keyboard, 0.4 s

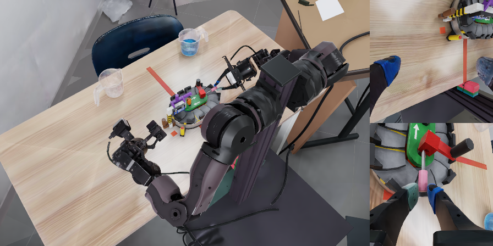R 118 1019 801, -79 58 -17, -51 -49 70, 10. L -119 950 533, 17 75 64, 72 -54 44, 93. Camera 1105, 0 85 53, 100 0 0

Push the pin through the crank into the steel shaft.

R> d2 w1 e1 x10
